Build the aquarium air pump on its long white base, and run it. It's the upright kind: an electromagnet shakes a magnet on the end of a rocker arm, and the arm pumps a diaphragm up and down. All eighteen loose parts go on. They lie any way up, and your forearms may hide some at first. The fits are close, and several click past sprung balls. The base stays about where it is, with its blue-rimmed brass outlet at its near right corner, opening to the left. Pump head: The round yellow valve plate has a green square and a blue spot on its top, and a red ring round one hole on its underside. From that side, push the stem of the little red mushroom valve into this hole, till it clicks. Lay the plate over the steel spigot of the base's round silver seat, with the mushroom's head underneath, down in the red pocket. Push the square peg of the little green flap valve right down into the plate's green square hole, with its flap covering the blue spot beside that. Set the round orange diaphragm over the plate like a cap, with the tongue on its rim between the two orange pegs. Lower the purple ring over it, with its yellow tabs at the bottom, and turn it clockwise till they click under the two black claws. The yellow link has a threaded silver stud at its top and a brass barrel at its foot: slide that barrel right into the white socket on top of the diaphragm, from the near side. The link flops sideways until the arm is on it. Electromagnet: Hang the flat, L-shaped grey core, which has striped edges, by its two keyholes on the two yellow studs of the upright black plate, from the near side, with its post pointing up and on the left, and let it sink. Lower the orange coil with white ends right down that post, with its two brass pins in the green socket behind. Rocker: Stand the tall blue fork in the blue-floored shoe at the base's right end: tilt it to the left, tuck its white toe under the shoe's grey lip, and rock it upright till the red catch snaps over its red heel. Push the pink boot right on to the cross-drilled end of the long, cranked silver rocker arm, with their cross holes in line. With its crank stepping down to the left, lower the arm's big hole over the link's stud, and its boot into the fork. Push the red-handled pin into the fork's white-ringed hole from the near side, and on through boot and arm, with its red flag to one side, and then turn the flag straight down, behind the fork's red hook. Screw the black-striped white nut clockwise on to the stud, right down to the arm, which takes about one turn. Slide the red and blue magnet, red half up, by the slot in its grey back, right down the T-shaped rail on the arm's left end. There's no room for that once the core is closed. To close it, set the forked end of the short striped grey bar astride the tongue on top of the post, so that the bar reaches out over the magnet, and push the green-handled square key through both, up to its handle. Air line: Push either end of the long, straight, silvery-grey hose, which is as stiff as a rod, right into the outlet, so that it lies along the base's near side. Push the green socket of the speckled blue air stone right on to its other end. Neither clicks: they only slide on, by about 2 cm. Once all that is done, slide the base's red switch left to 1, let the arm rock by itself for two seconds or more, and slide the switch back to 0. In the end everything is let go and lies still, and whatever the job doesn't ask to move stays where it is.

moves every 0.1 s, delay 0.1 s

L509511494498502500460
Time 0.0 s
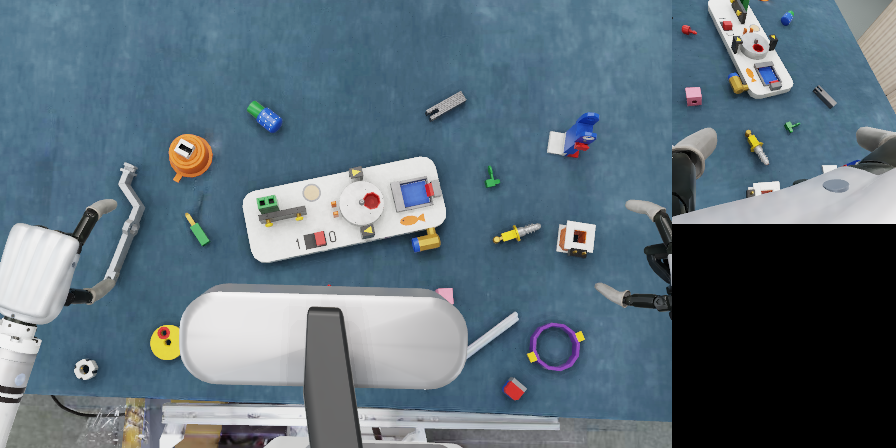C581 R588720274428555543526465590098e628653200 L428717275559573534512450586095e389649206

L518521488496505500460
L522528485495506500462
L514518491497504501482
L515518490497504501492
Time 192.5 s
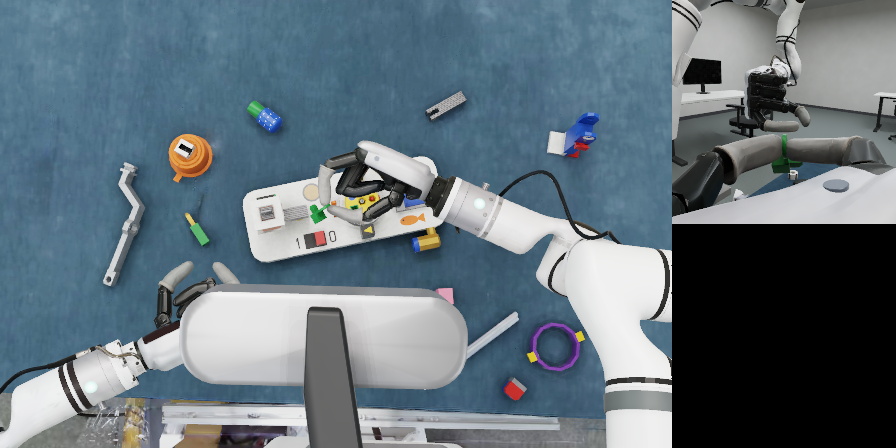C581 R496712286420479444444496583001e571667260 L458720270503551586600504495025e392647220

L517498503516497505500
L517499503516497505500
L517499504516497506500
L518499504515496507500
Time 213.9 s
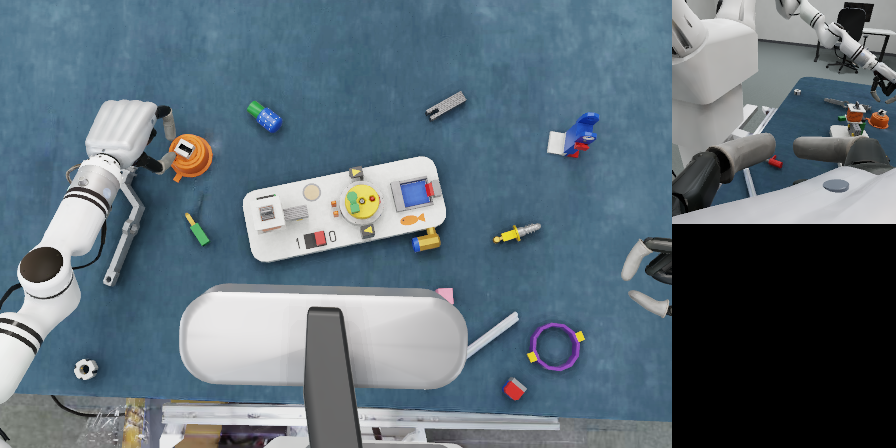C581 R586708262404511475474494596012e622654226 L437759319557582500501500600018e401684220

L498504503500498498500
L499502502
hold
hold
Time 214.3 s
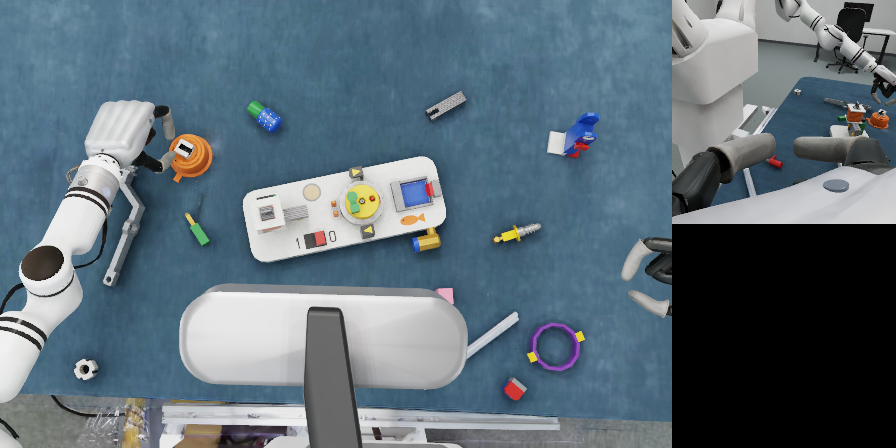C581 R586708262404511475474494596012e622654226 L437761320559581501498500600019e402686221

L499498501
L499498501
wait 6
L501503500500500500540
L502506500500500500540
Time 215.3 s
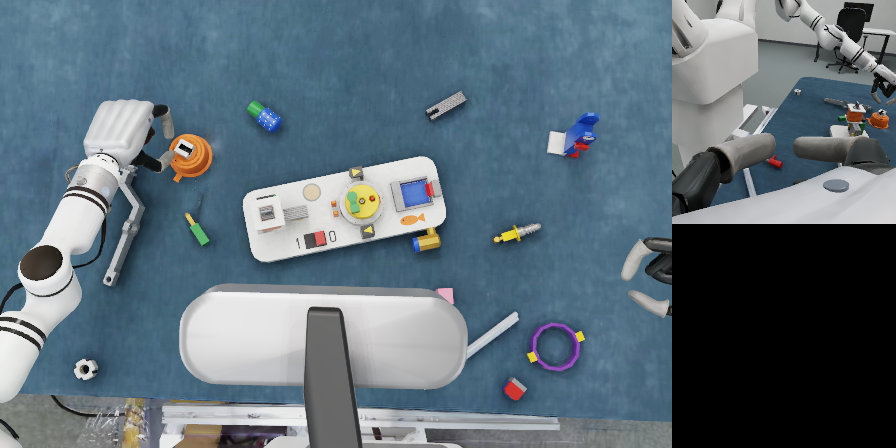C581 R586708262404511475474494596013e622654226 L436760320558581501499500600027e402687221

L503509499500500500539
L503509500500500500523
L503510500499500500513
L503511500499500500505
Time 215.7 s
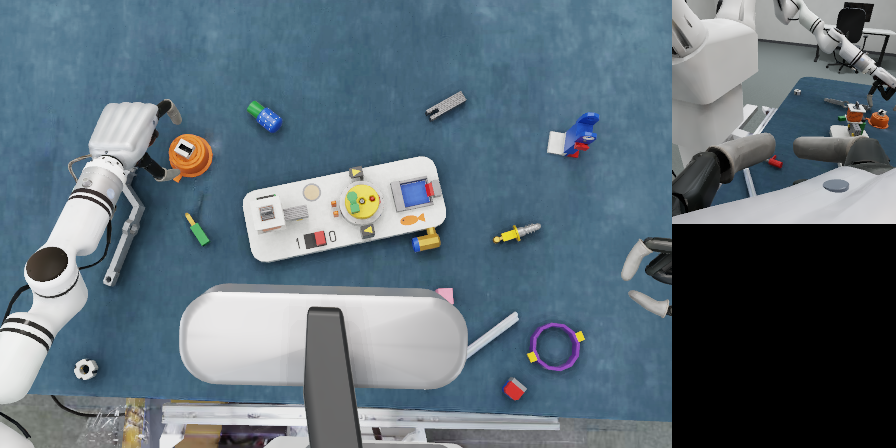C581 R586708262404511475474494596013e622654226 L437763320558581501499500600071e404689220

L504512500
L505512500
L504511501
L504509501
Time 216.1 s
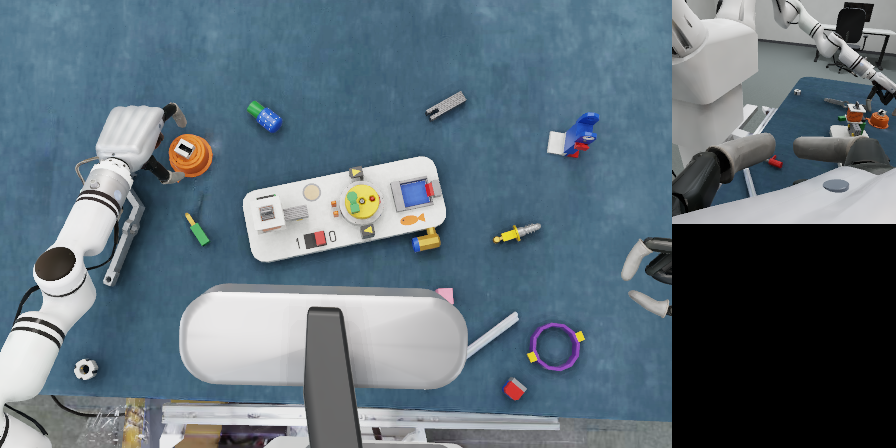C581 R586708262404511475474494596013e622654226 L438768320558582500499500600072e407693220

L504507500
L504507500
L503508500
L503508500
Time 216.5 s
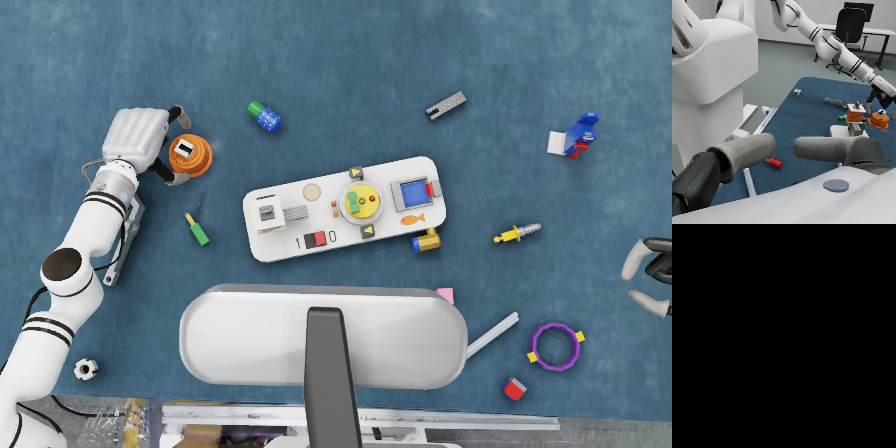C581 R586708262404511475474494596013e622654226 L439771320558582500499500600072e410695220

L503504500
L502501500
hold
hold
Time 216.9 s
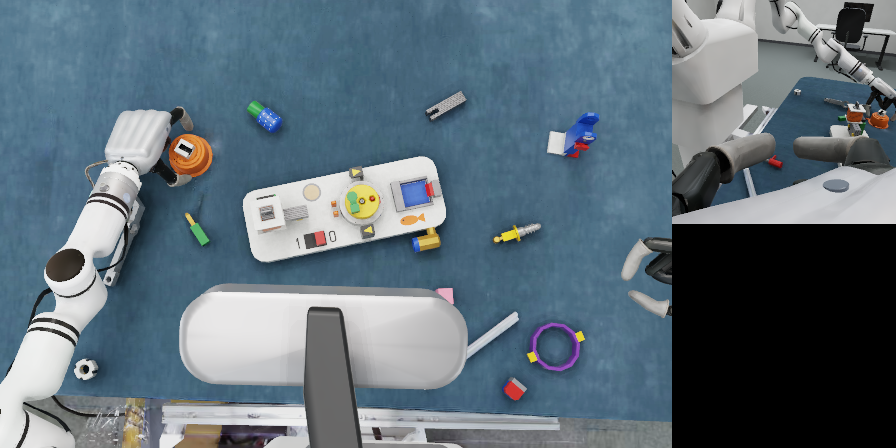C581 R586708262404511475474494596013e622654226 L440772320558582500499500600072e411697220

L501500500500499500460
L501500500500499500460
L501501500500500499460
L501501500500500499460
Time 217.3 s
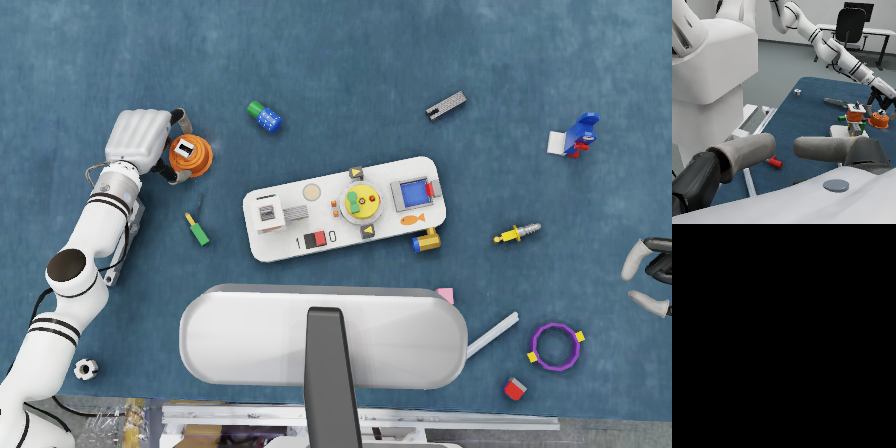C581 R586708262404511475474494596013e622654226 L440772320558581501499500600058e411697220

L500501500500500500460
L500501500500500501460
hold
hold
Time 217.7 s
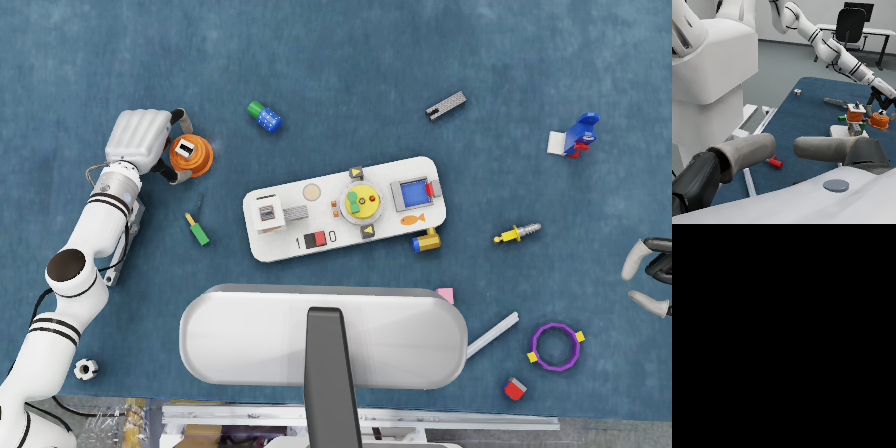C581 R586708262404511475474494596013e622654226 L440772320558581501498500600058e411696220

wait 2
L500484499
L501467499
L506454499501503500490
L513452496500506500490
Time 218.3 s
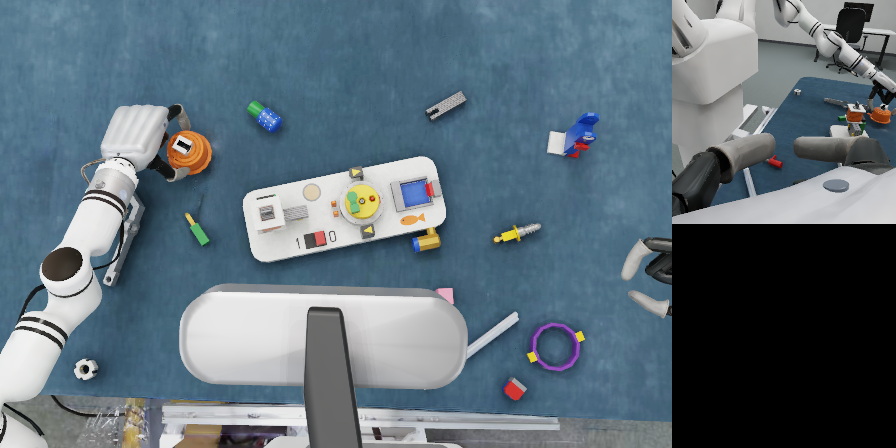C581 R586708262404511475474494596013e622654226 L441764320558581501499500600058e405689221

L518453495500507500490
L519456495500507501490
L529463492500510501490
L539467489500514500490
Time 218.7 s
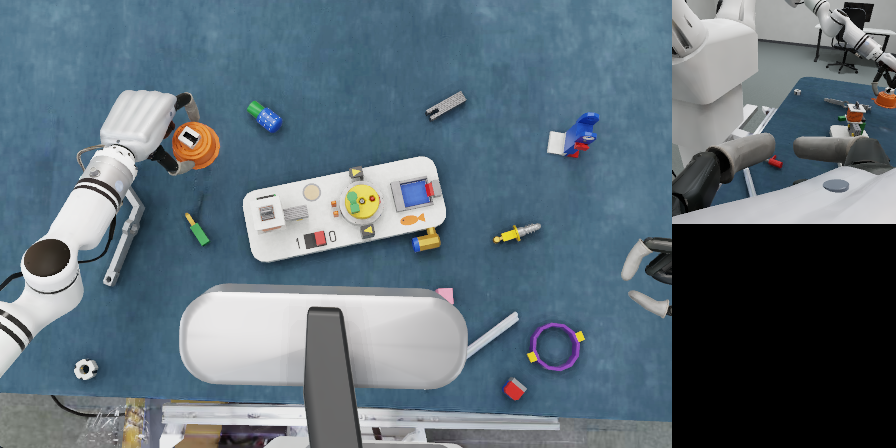C581 R586708262404511475474494596013e622654226 L448746317558582495508500600058e398672226

L541479488500514499490
L537488490500513500490
L535494490500512500490
L536495490500513500490
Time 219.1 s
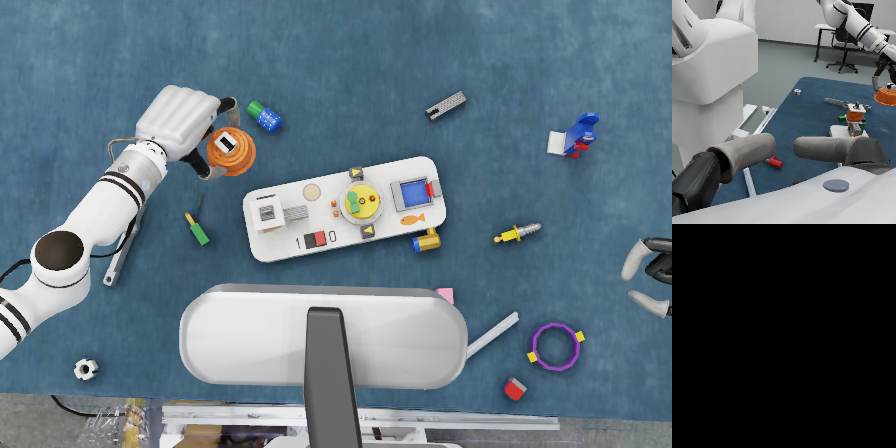C581 R586708262404511475474494596013e622654226 L464739312555582483528500596058e398664231

L536497489500513500490
L537498490500513500490
L536499490500513500490
L536500490500513499490
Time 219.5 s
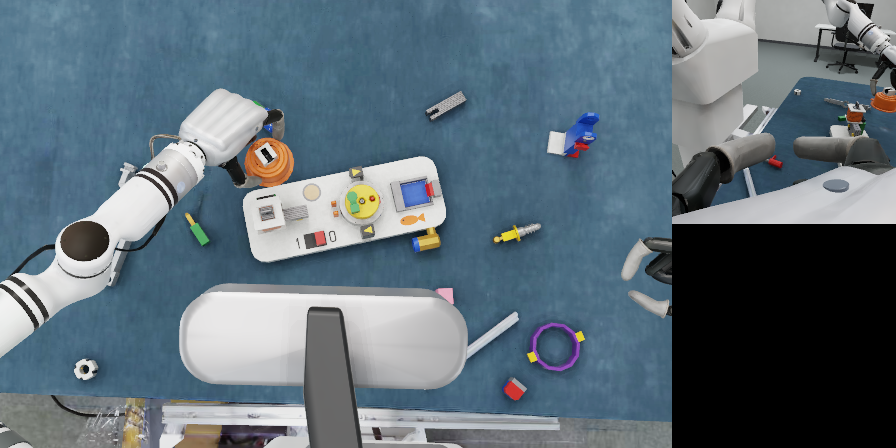C581 R586708262404511475474494596013e622654226 L477738309552582475543501590058e401663236

L535500490500512499490
L535504490500512500490
L536507490500513500490
L533507490500512500490
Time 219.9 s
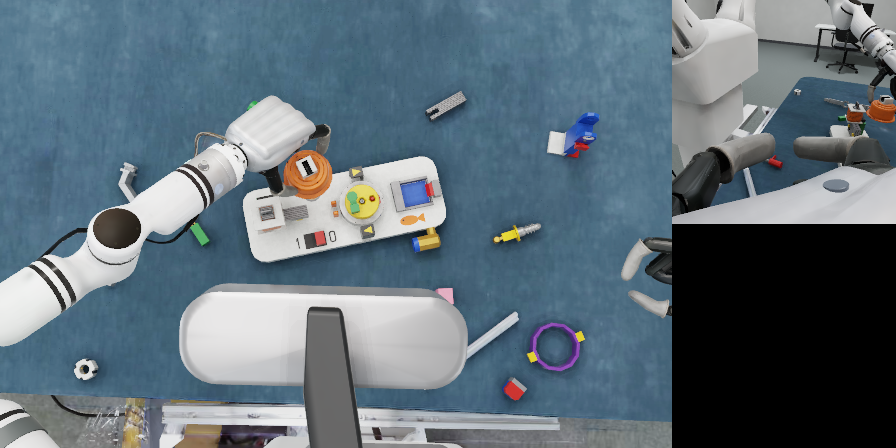C581 R586708262404511475474494596013e622654226 L492740304546582465560500580058e407665243

L530512492500510500490
L526515493500509500490
L522515493500507500490
L514509496500505499490
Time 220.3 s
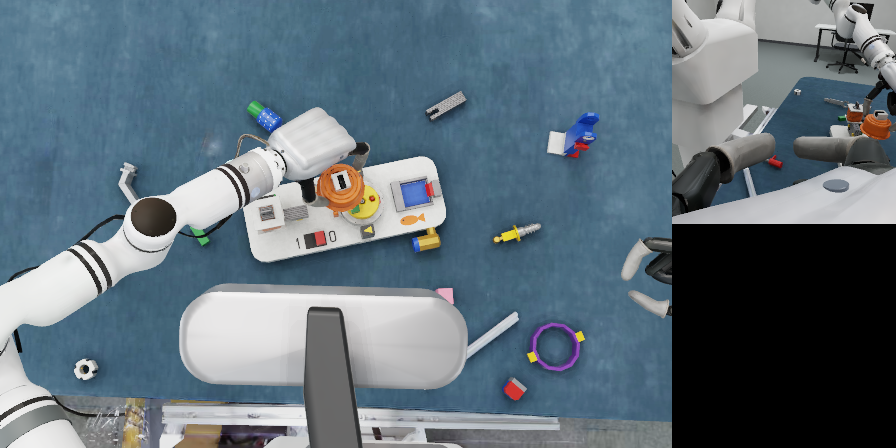C581 R586708262404511475474494596013e622654226 L502746301541582460569500572058e413670247

L510509497499504499490
L509508499
L509508498500503500490
L507506498e505513498
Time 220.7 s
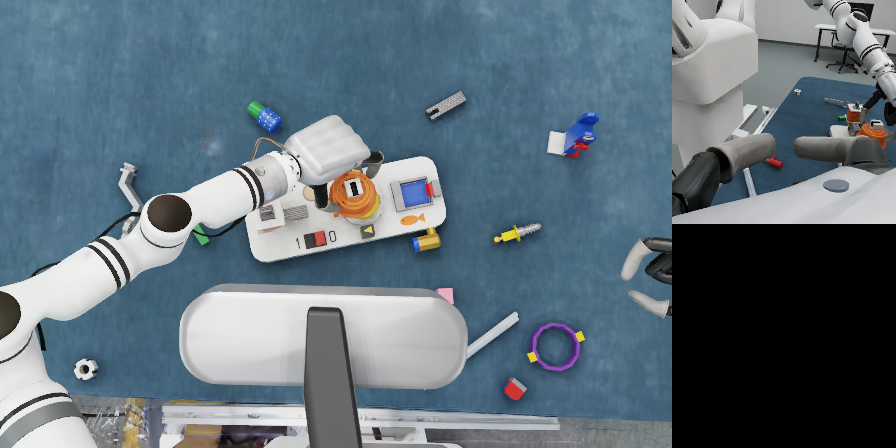C581 R586708262404511475474494596013e622654226 L505749300540582458572501570058e416674248

L506505499500502499490e504512497
L504505500502503500490
L505503500
L505503500500501500490
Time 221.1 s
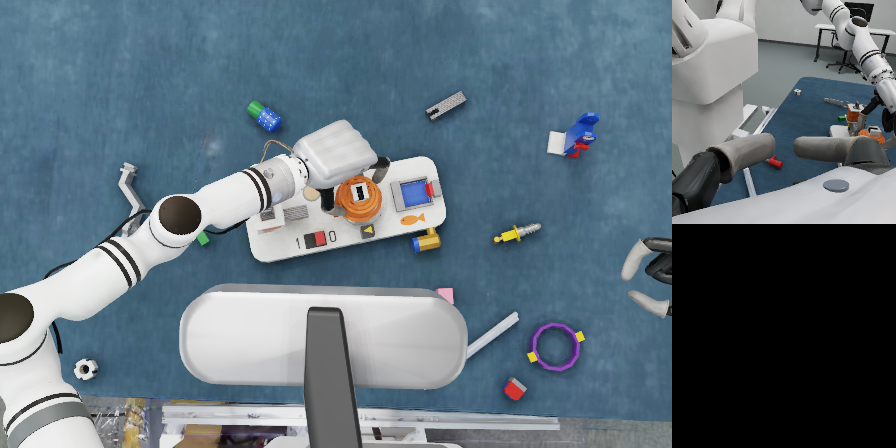C581 R586708262404511475474494596013e622654226 L507752299538582457574501567058e418678248

L505502500
L503501499
hold
hold
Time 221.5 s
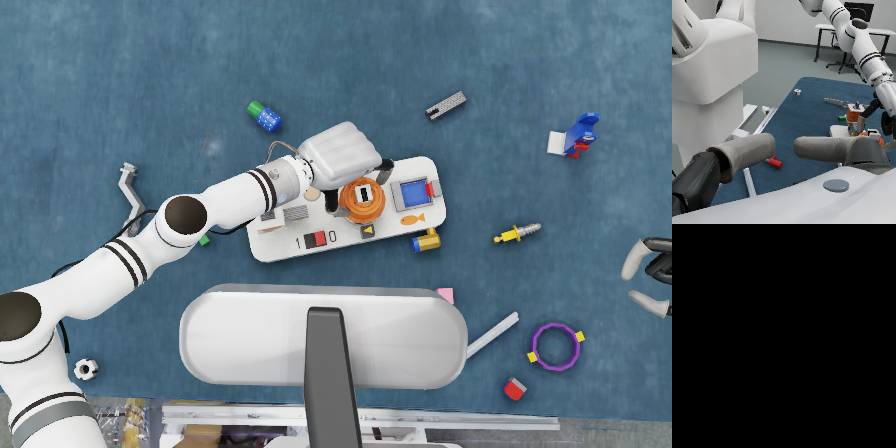C581 R586708262404511475474494596013e622654226 L509753299538582457574501567058e420679248

hold
L500500502
L500502503500501499490
L501503502
L501504501
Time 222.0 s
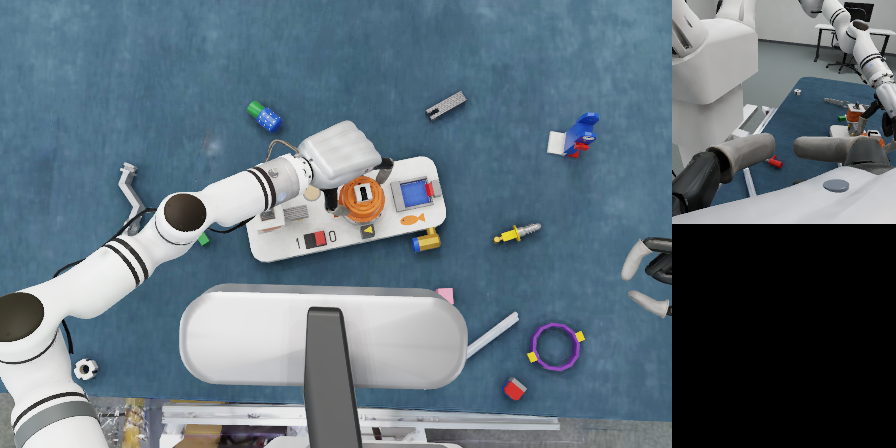C581 R586708262404511475474494596013e622654226 L509754299538582457575500566058e420680248

L501505500
L500505500
L500505500
L500506501
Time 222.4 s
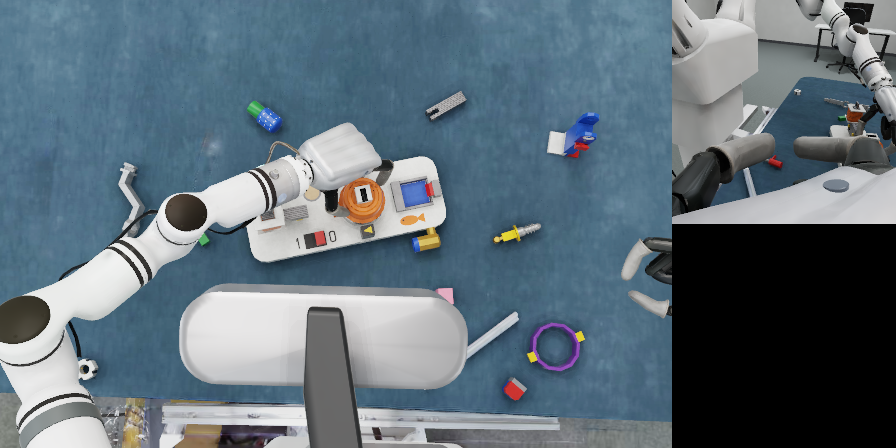C581 R586708262404511475474494596013e622654226 L509757299538582457575500566058e421682247

L501507501
L501507500
L501504500
L500504500
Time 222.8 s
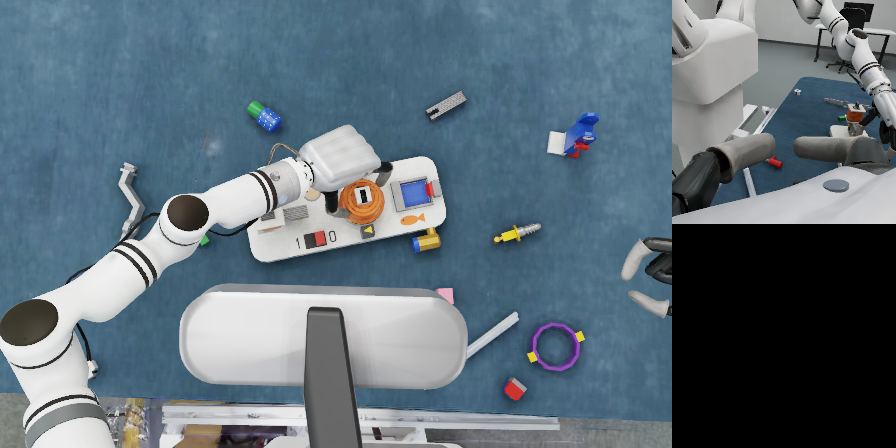C581 R586708262404511475474494596013e622654226 L509760299538582457575500566058e423685246

L500505501
L500505500
L500503500
L499503500
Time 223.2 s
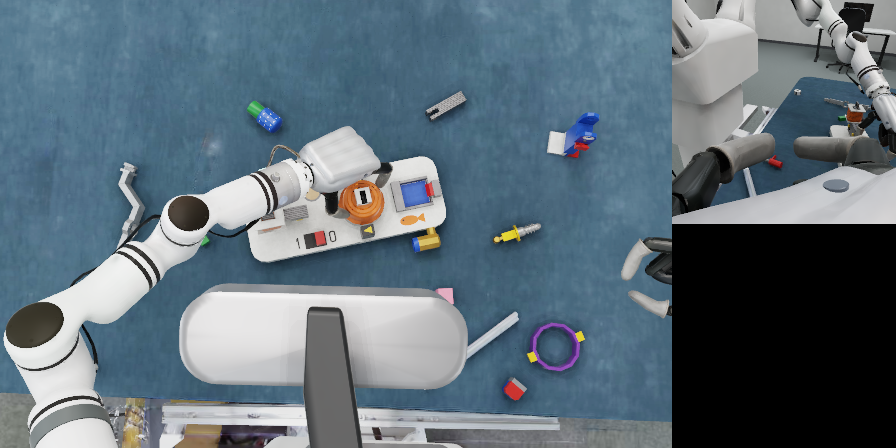C581 R586708262404511475474494596013e622654226 L509761299538582457575500566058e423687246

L499503500
L499502500
hold
L500501500
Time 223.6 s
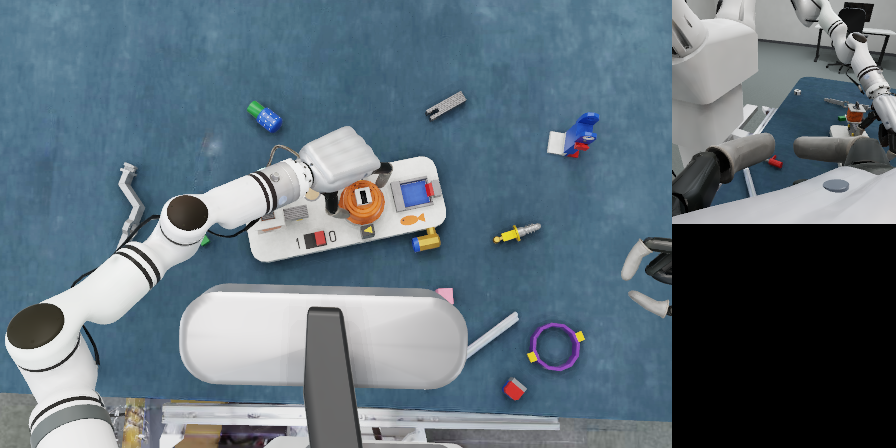C581 R586708262404511475474494596013e622654226 L509761299539581456575500566058e424687245

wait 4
L499501500500500500523
L499501500500500500523
L500501500500500500518
L500500500500500500505
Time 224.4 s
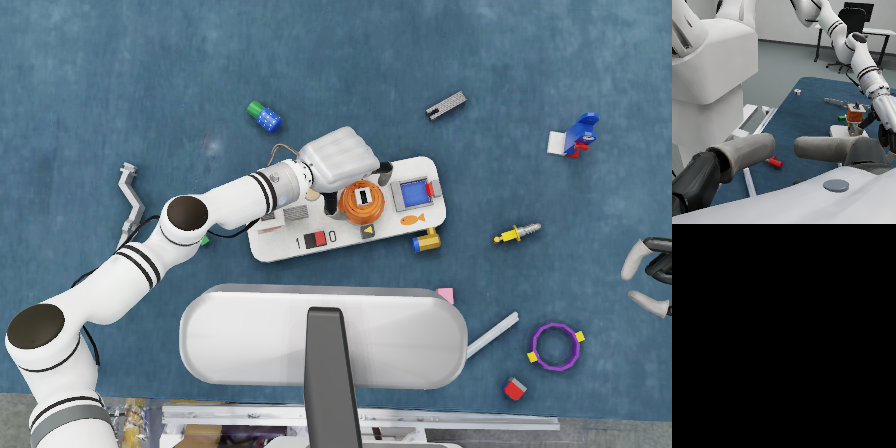C581 R586708262404511475474494596013e622654226 L509762299538581456575500566069e424687245

hold
hold
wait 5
R501509488499504496540 L497486503
R501518476498508492540 L494473506
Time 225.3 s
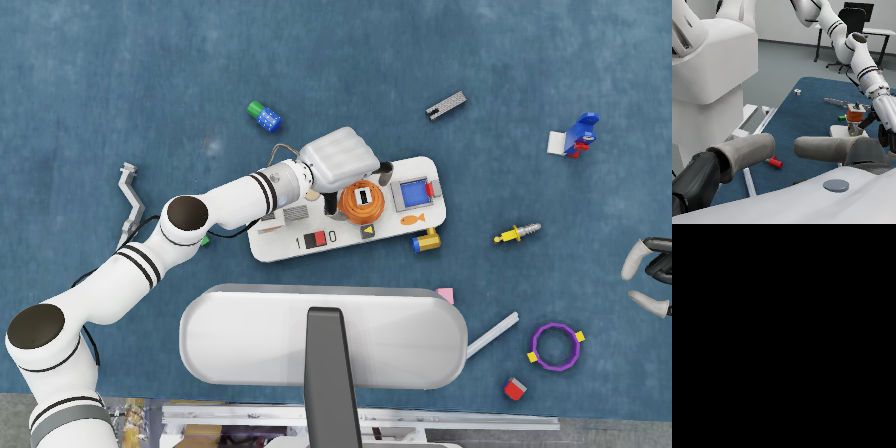C581 R586709261404514476475493597030e622653225 L508760299539581456575500566069e423685246

R502517475496508493540 L494473508
R501514480497507494537 L492474503
R501515480498508493526 L489469499
R501517477497509492511 L486465499
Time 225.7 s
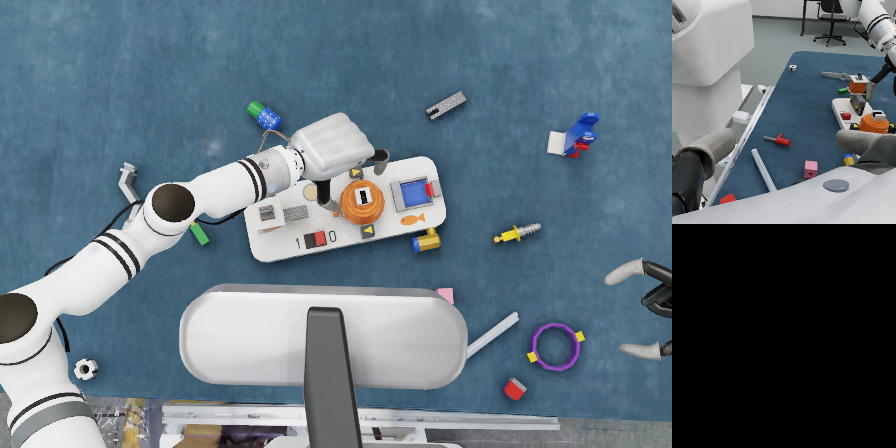C581 R586715253404523485484498599076e623650222 L506750301539581456575500566069e419678248

R501511485497506495500 L491478499
R501511486497506495500 L490479497
R501516483498507493500 L488472495
R501518480497509493500 L484468497
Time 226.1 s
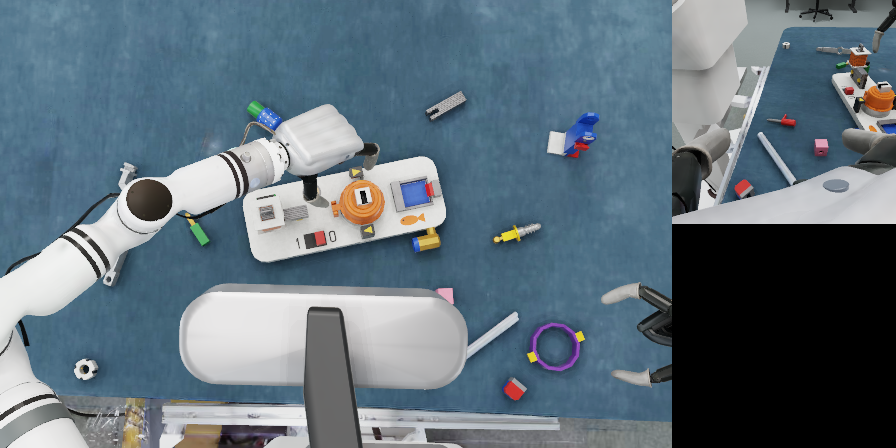C581 R586721246405532493493502600080e625649219 L501739300539581456575500566069e413668247

R501517483497509493500 L479473494
R500517485497508493500 L474477491
R500518486497508492500 L471478491
R499512490498506496500 L482485494
